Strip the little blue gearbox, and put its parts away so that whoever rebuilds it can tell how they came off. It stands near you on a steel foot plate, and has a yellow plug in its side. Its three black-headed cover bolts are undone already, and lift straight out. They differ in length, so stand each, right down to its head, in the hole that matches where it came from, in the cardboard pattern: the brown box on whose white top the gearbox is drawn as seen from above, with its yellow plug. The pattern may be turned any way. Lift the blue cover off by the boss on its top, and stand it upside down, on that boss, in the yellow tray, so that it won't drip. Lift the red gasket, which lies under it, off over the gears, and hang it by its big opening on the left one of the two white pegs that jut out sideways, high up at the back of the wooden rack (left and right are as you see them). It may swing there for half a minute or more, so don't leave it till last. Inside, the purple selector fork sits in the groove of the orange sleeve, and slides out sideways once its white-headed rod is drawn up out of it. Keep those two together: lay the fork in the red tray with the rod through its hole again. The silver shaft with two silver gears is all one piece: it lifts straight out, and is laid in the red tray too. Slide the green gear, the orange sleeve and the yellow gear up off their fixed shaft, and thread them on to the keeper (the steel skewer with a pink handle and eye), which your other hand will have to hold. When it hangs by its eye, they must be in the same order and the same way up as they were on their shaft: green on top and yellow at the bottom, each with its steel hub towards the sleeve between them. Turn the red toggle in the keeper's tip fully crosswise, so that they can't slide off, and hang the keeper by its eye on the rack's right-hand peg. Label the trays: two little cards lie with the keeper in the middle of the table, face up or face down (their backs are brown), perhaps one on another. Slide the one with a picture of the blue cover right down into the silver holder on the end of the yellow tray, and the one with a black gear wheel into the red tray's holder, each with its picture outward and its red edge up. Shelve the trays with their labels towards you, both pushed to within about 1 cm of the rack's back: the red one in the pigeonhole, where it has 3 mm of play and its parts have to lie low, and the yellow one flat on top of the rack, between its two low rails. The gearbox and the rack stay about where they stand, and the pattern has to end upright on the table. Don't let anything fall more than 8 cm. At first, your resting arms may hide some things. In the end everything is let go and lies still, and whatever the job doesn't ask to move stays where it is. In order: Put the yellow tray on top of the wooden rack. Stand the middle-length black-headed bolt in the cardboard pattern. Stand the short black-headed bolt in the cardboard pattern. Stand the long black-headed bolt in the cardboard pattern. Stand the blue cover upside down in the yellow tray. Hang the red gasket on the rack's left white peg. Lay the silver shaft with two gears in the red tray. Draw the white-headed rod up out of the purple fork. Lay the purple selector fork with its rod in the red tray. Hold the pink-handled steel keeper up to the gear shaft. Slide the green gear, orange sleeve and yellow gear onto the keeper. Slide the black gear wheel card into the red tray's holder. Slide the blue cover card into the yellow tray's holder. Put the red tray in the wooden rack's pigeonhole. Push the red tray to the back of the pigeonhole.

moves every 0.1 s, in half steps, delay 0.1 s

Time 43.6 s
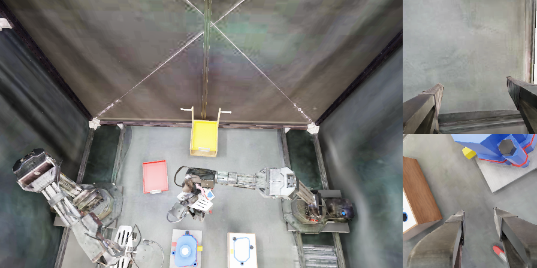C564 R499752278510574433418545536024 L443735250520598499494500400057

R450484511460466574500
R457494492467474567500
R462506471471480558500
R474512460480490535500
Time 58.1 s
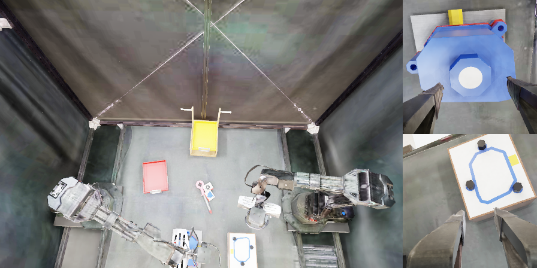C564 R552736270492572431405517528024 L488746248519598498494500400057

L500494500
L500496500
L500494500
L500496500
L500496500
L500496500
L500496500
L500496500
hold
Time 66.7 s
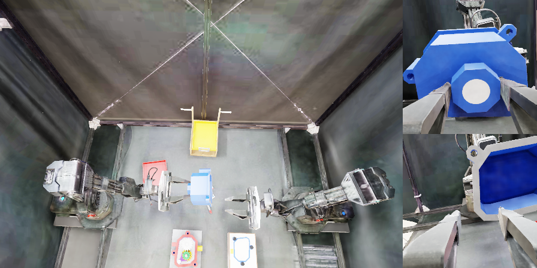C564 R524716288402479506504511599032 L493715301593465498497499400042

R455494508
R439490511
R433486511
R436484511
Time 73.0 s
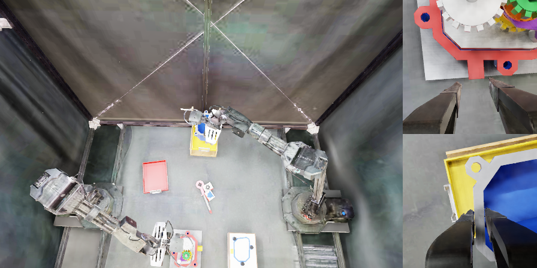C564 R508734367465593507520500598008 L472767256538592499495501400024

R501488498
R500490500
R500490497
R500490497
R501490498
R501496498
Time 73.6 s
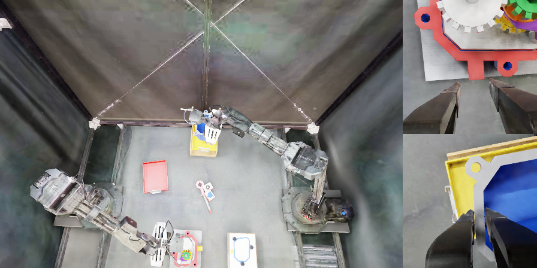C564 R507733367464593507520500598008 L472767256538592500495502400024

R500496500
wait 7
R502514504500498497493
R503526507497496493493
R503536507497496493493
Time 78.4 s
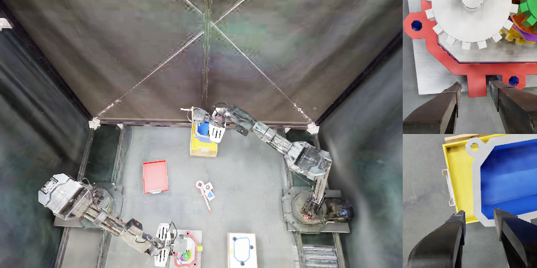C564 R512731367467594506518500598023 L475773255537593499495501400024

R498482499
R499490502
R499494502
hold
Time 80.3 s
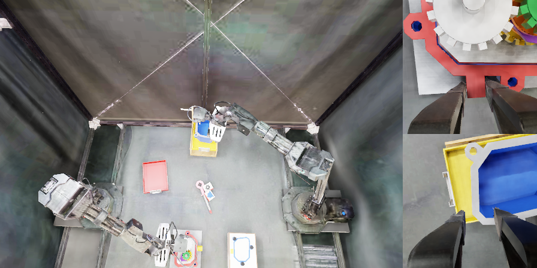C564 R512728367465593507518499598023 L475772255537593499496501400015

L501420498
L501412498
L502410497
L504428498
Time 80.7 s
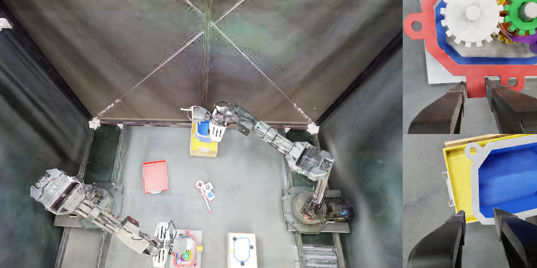C564 R512728367465593507518499598023 L475761256536593500496502400015

L502446497
L501466513494496501490
L498476528489490505490
L496476571477470508490
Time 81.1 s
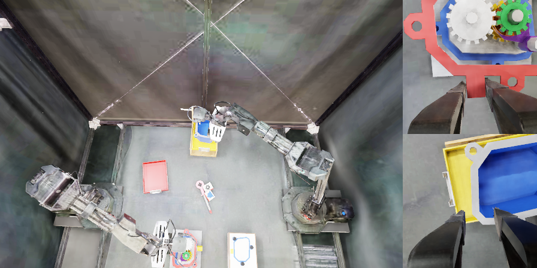C564 R512728367465593507518499598023 L474755256535594499497500400015

R500504497 L491478606467454516490
L482480639456438518490
L477482653448430515490
L476482652443424508490
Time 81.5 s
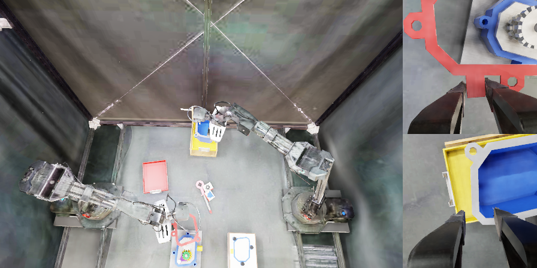C564 R512728367465593508518499598023 L474751275529595488527480406015

L478482649443422501490
L478480641443424494490
L479480640443424487490
L481480641445424478490
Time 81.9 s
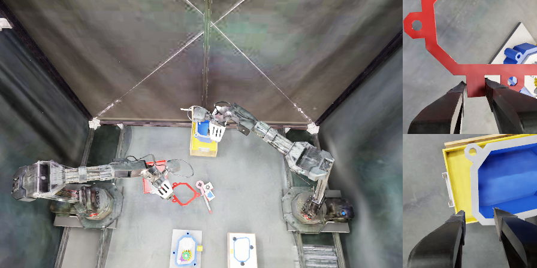C564 R512728367465593508518499598023 L471747303538588472565453440015

L483480642448424470490
L484482648452426464490
L484486650453426459490
L484486658459430454490
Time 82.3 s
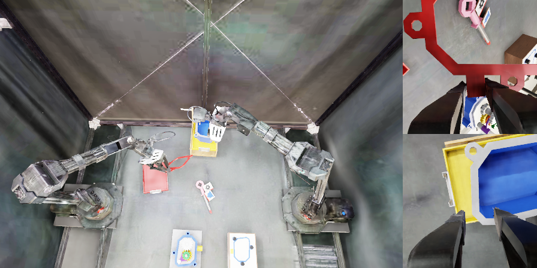C564 R512729367465593507518499598023 L469743331567569473570429492015

L484484660464432450490
L483482662474436447490
L483480667480438445490
L489478668491442447490
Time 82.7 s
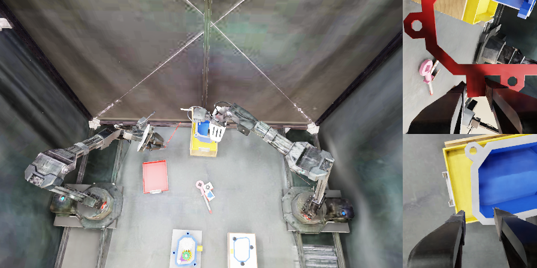C564 R512729367465593507518499598023 L466740360591542495541415531015

L494474667499444450490
L531478615503462465490
L567482565503478478490
L573490522505492489490
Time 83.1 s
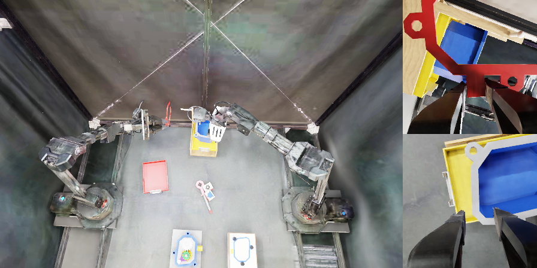C564 R512729367465593508518499598023 L466738385595519523509409541015

L562494499503498495490
L529492501
L512492504
L505494503
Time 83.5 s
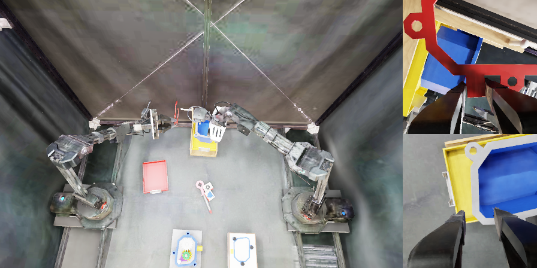C564 R512729367465593508518499598023 L475738386595517525506409541015

L504494501
L503494500
L504494501
L504494498
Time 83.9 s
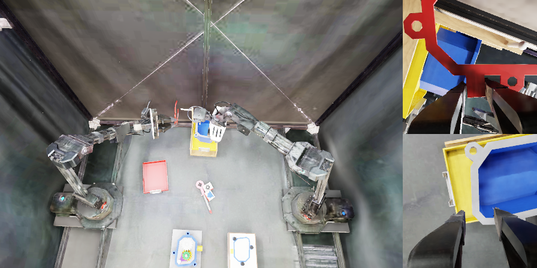C564 R512729367465593508518499598023 L475737387595517526505409541015

L504496498
hold
hold
hold
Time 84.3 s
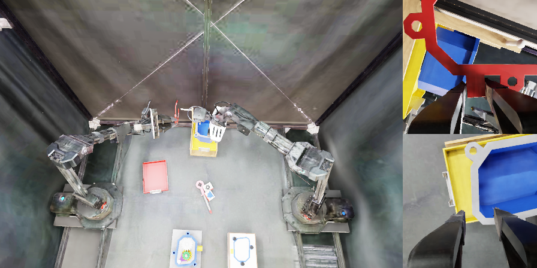C564 R512729367465593508518499598023 L476737387595516526505408540015

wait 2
L514502498502498501490
L528506495505498503490
L546510494
L556508493
L550508496
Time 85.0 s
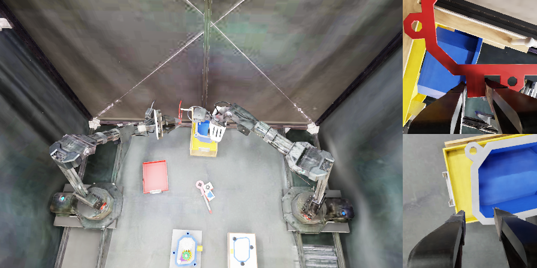C564 R512729367465593508518499598023 L481738386595517527506408538015

L537506499
L520512502
L508520503
L502522504
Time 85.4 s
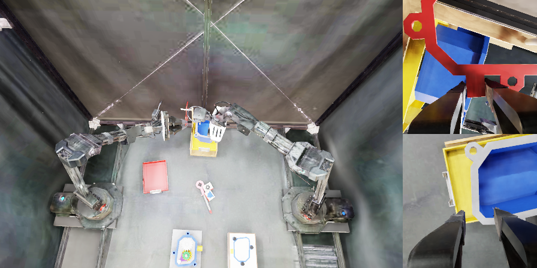C564 R512729367465593508518499598023 L487739385595517527506408538015

L500522503
L499514502
L499506502
hold
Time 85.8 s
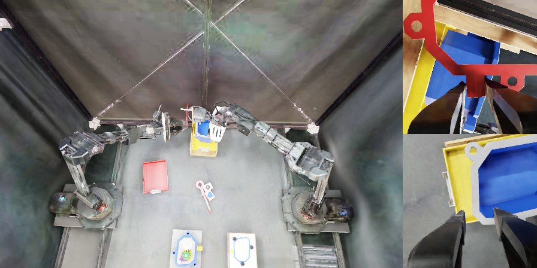C564 R512729367465593508518499598023 L488743385595517527506408538015

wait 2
L497502500500498500514
L498500499500500500510
L498500499500500500507
hold
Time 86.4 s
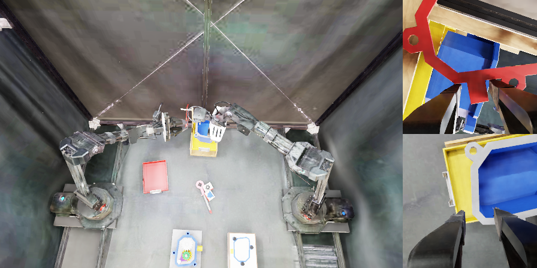C564 R512729367465593508518499598023 L488743385595517527505407537024

hold
hold
L482498495
L465496490
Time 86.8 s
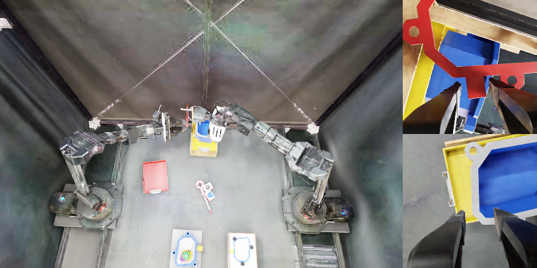C564 R512729367465593508518499598023 L488743385595517527506408538024

L431488476502500501500
L408476464506502502500
L436482411527522514500
L475492365549542525500
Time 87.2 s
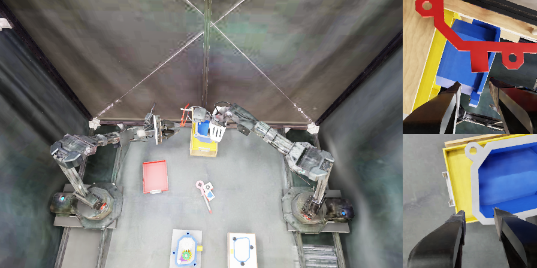C564 R512729367465593508518499598023 L477742380595518525509407535024

L506500335561558528500
L517506331563564525500
L517508338564566521536
L515510344563566518536
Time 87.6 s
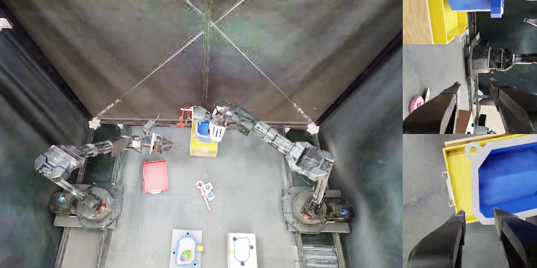C564 R512729367465593508518499598023 L477742353596528500528404493031

L512510352564568511524
L510512358561570507506
L508512364560570501500
L509510367560572498500
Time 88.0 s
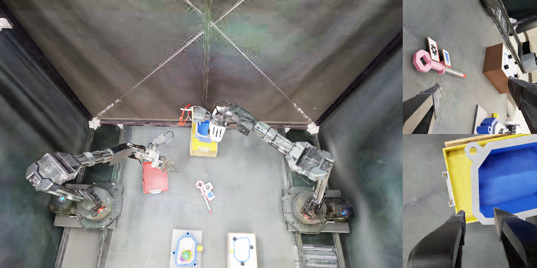C564 R512729367465593508518499598023 L480743326588538473519418446060

L510510372558574494500
L511508378556574490500
L513504384555574485500
L515502386553576481500
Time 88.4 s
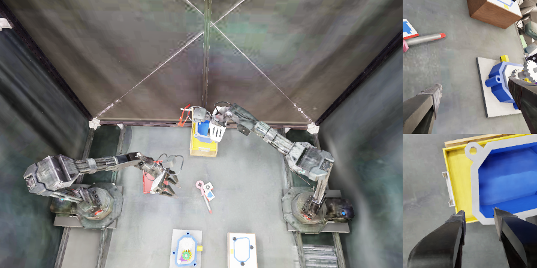C564 R512729367465593508518499598023 L481746302571549450483442420060

L516500387551576477500
L515504388549576476500
L517508389546576474500
L517510389544576472500
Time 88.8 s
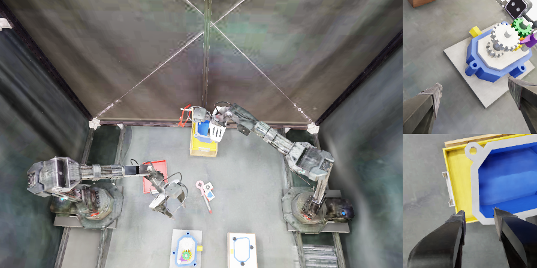C564 R512729367465593508518499598023 L481746281551558436438474426060

L522520396533562477500
L529530403527550480500
L527532434515526489500
L524526459506510495500
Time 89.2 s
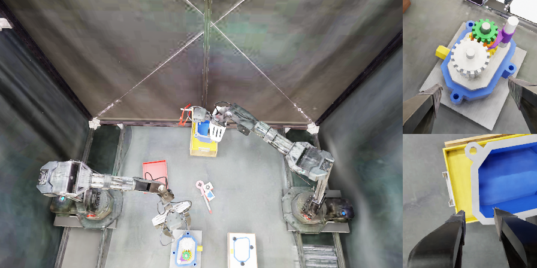C564 R512729367465593508518499598023 L483750262534565432412497453060

L518516486
L515506496
L511500498
L508498499
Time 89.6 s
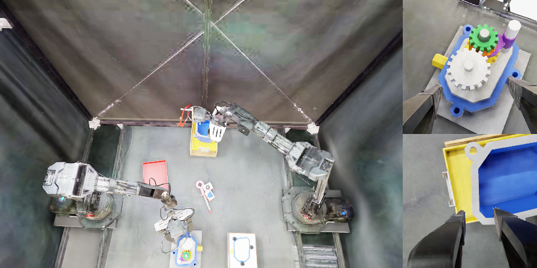C564 R512729367465593508518499598023 L485753259533566432410500456060

L508498499
L508498499
L507500500
L506500499
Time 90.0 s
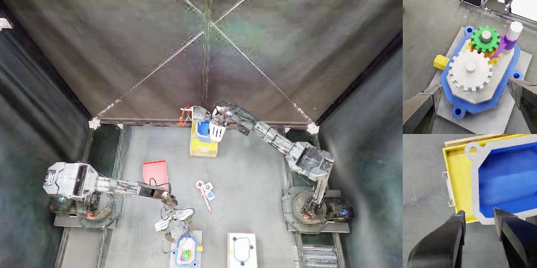C564 R512729367465593508518499598023 L485753259533566432410500456060

hold
hold
hold
hold
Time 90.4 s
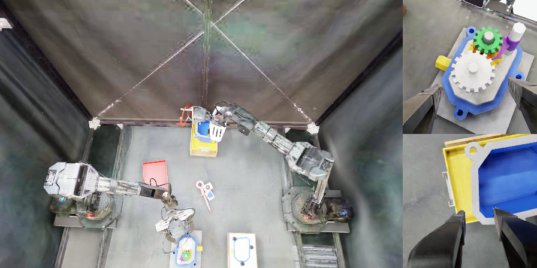C564 R512729367465593508518499598023 L486753259533566433410500455060

hold
hold
hold
hold
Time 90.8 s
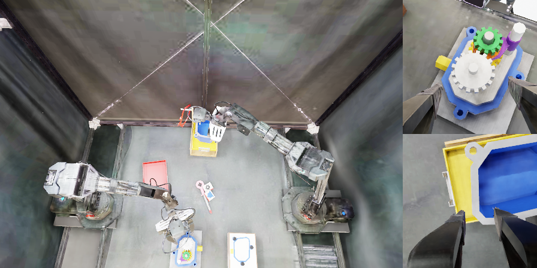C564 R512729367465593508518499598023 L486753259533566433410500455060

hold
hold
hold
hold
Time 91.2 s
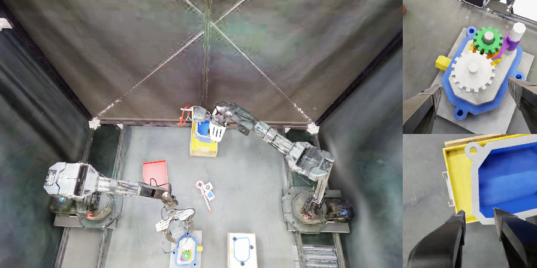C564 R512729367465593508518499598023 L486753259533566433410500455060

hold
hold
hold
hold
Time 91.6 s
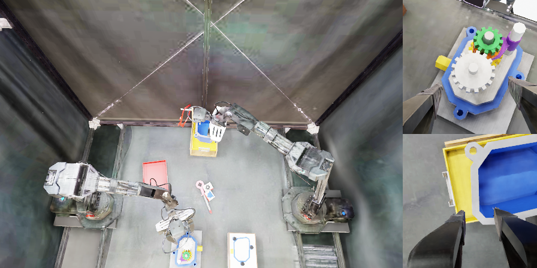C564 R512729367465593508518499598023 L486753259533566433410500455060

hold
hold
hold
hold
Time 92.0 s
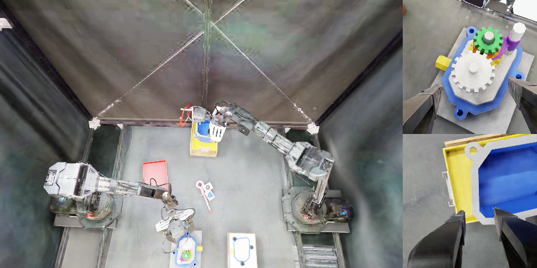C564 R512729367465593508518499598023 L486753259533566433410500455060

L503508495
L507516490502498501500
L511526478
L516532470
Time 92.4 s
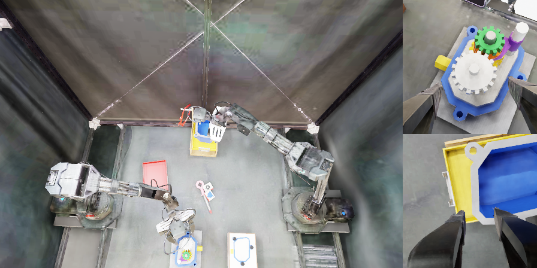C564 R512729367465593508518499598023 L487755258534566433411499454060

L515528472
L512520479
L507510490
L503502495
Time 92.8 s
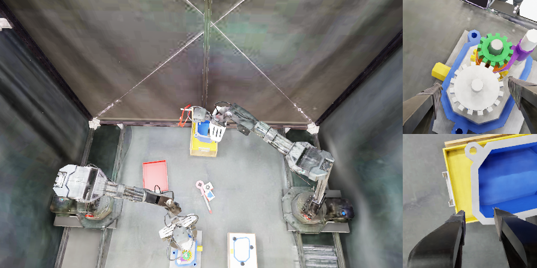C564 R512729367465593508518499598023 L489760253534567433411499454060

hold
hold
hold
hold
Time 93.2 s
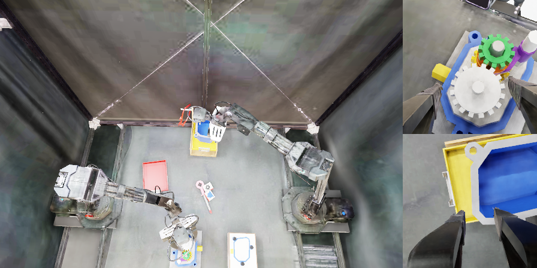C564 R512729367465593508518499598023 L489760253534567433411499454060

L500500500501500498471
L500500500501500498471
L500500500500500500482
L498500499500500500486
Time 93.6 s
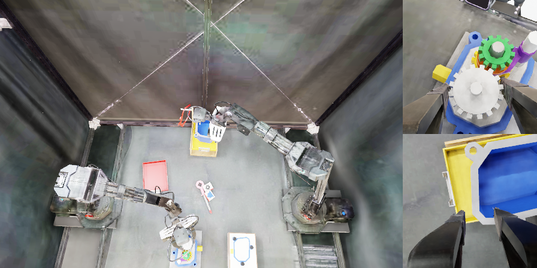C564 R512729367465593508518499598023 L489760253534566433411499454045

L499500502500500500486
L499500502500500500486
hold
hold
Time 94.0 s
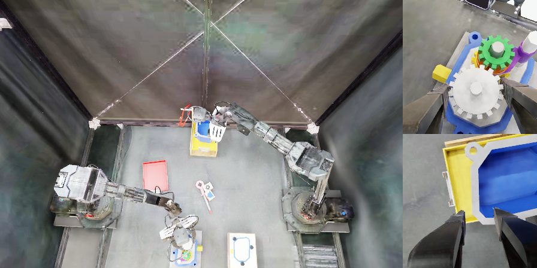C564 R512729367465593508518499598023 L489760253534566433411499454045

hold
hold
hold
hold
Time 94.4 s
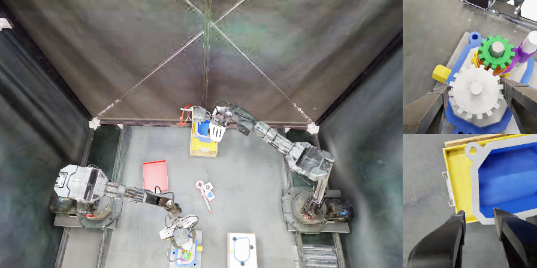C564 R512729367465593508518499598023 L489760253534566433411500454045

hold
hold
hold
hold
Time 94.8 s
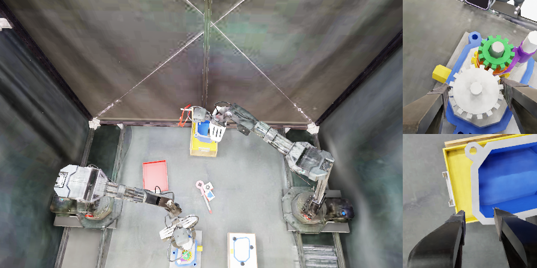C564 R512729367465593508518499598023 L489760253534566433411500454045

hold
L500486500
L500470500
L500438500
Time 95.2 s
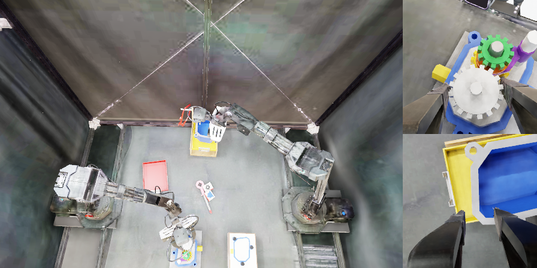C564 R512729367465593508518499598023 L489760253534567434411499454045

L504408498
L502398497
L504396498
L504420498
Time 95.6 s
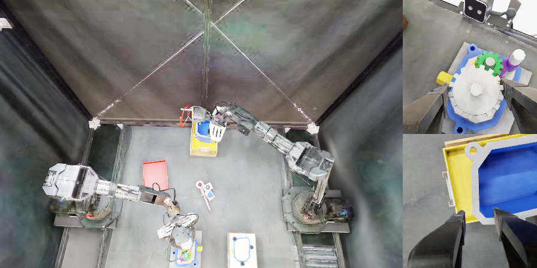C564 R512729367465593508518499598023 L488747253533567434411498454045

L504440498
L500466514503498500490
L494482530505494506490
L474500572513488519490
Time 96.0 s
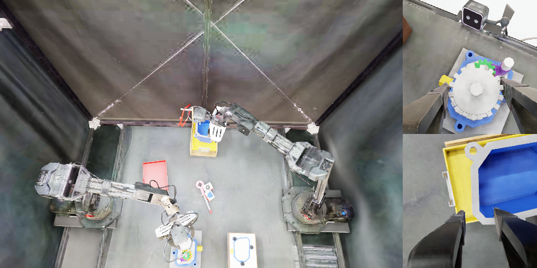C564 R512729367465593508518499598023 L487740254531569434411497454045

L460512609520480531490
L446522638527474541490
L434530652533470548490
L431534657537466551490
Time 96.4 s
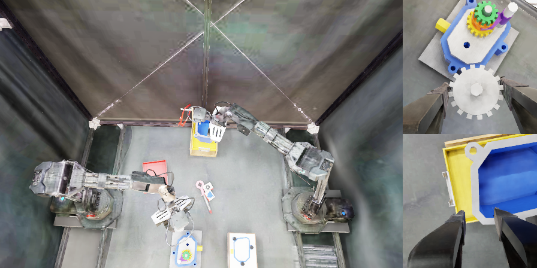C564 R512729367465593508518499598023 L480744273522582447419485443045

L430532658538464554490
L435530655542462554490
L436532653543460557490
L438534647543462560490
